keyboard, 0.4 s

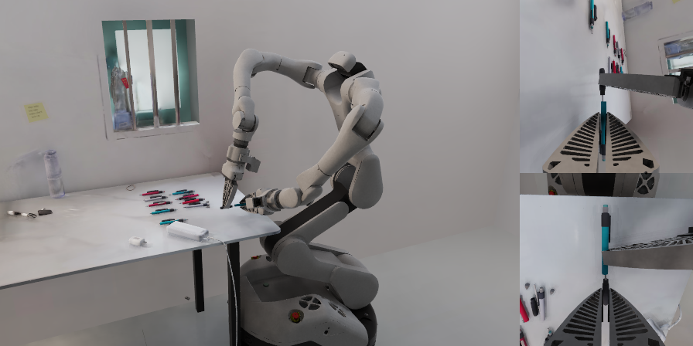R -132 752 1702, -24 96 -12, 43 0 -90, 9. L -65 761 1721, -59 39 70, -13 -91 40, 9. Camera 810, 0 34 94, 100 0 0

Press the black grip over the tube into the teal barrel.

R> d4 r1 w2 x9 L> a1 r1 s1 x9
